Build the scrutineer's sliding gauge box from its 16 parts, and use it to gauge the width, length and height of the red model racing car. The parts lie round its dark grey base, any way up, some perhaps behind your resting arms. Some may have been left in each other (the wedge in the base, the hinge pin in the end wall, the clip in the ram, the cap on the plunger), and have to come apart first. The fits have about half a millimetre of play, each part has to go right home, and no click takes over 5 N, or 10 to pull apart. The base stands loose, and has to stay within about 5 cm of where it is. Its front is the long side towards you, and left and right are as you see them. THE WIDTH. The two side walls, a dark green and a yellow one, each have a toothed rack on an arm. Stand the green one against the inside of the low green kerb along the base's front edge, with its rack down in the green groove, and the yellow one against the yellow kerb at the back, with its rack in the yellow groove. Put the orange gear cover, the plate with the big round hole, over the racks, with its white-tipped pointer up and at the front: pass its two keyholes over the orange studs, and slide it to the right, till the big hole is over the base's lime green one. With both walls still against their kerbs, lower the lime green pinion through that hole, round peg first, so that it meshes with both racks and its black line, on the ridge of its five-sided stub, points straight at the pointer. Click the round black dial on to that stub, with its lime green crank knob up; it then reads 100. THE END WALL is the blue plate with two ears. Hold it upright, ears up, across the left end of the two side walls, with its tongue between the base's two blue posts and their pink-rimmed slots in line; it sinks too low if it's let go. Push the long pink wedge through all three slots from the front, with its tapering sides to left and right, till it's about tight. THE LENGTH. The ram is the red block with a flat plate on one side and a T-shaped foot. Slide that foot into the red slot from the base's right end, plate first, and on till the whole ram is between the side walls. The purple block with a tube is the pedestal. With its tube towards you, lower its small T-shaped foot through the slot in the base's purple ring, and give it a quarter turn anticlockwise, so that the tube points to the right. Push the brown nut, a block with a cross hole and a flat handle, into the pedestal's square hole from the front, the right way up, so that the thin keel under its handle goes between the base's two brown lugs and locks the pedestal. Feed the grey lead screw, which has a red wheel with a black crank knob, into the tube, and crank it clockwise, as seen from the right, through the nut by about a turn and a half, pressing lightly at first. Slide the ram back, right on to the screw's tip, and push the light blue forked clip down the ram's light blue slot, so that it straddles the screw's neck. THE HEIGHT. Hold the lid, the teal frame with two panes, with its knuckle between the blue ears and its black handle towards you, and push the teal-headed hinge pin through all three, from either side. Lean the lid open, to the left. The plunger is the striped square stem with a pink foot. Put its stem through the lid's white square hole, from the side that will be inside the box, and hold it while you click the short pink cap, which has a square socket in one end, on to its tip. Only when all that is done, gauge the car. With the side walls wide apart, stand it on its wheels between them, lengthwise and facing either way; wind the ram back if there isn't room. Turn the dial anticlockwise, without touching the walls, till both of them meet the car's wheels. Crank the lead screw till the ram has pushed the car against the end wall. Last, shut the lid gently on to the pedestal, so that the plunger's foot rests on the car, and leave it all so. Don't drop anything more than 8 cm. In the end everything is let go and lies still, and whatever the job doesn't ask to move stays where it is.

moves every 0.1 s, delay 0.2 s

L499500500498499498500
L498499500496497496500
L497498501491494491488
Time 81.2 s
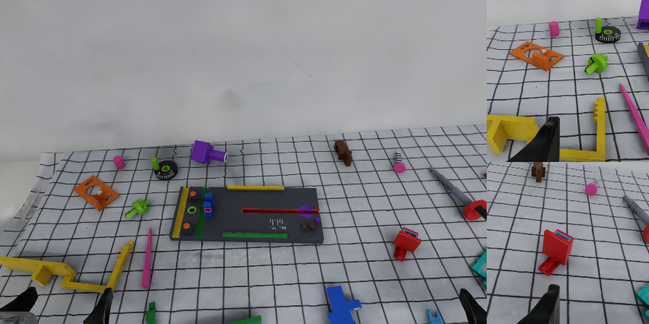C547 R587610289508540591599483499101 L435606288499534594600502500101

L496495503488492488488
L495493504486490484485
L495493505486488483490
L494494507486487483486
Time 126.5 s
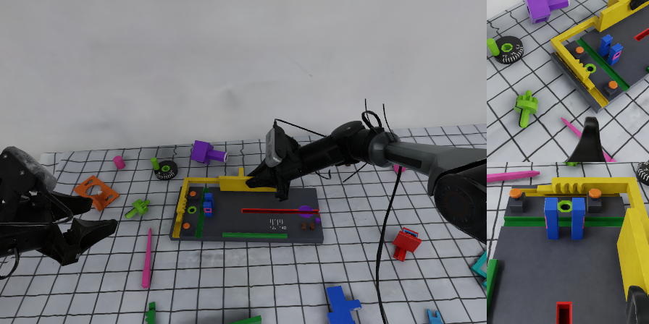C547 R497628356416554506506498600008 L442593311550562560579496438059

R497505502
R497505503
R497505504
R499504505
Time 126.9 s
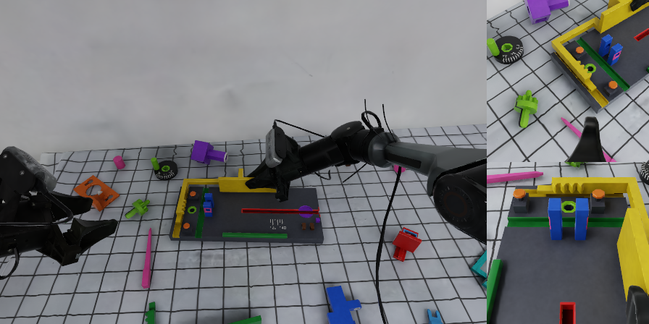C547 R497628355416554506506498600008 L442593311550562560579496438059

R502504506
R502505506
R501505505
R501505504
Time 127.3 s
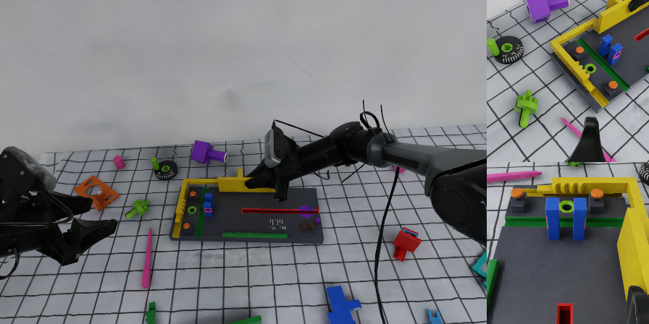C547 R496628356416554506505497600008 L442593311550562560579496438059

R501505503
R501505503
R502505503
R501505503
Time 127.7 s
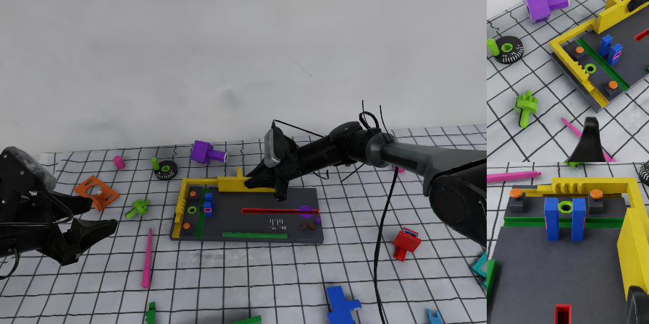C547 R496629356416553506505497600008 L442593311550562560579496438059

R502504503
R502504502
R502503502
R502503502
R502503502
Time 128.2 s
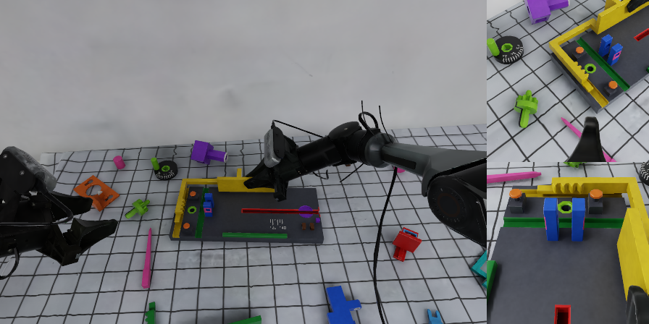C547 R496629356415553505505498600008 L442593311550562560579496438059

R502502502
R501502502
R501502502
R501502502
R501502501
R501502501
R501502501
R501501501
hold
R502499500
R502497500501501499493
R503496499
R503494499
R503494499
R502495499
R501495499
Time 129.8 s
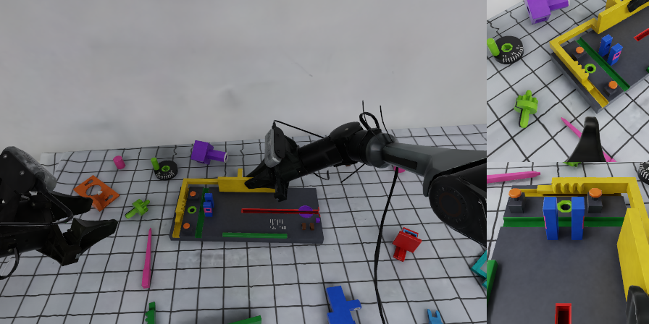C547 R497629356416554506506499600008 L442593311550562560579496438059

R500494499
R500494499
R500494499
R500495499
R500496500
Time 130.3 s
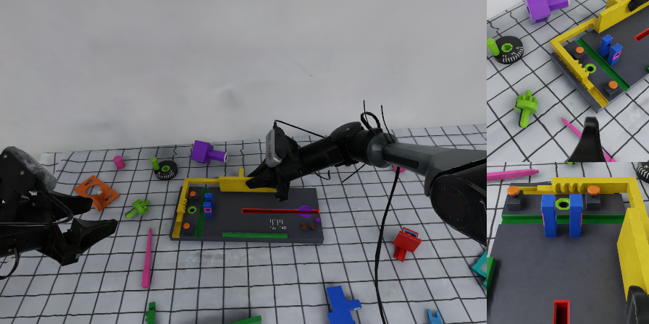C547 R497629357416554506506498600008 L442593311550562560579496438059

R499497500
R499497499
R499498499
R499498499
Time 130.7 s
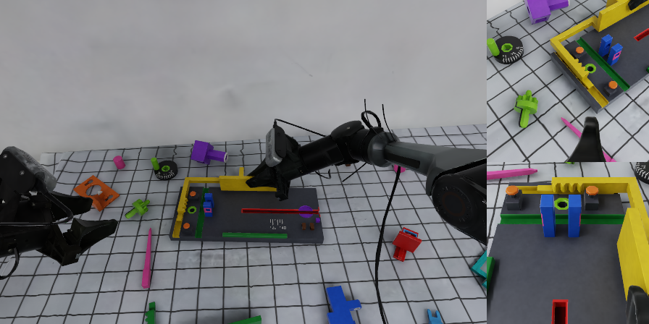C547 R497628357416554507507497600008 L442593311550562560579496438059

R499498499
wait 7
R499500498
R500501497499500501493
R499502497
R497502498
R496502499
R495502499
R495503500
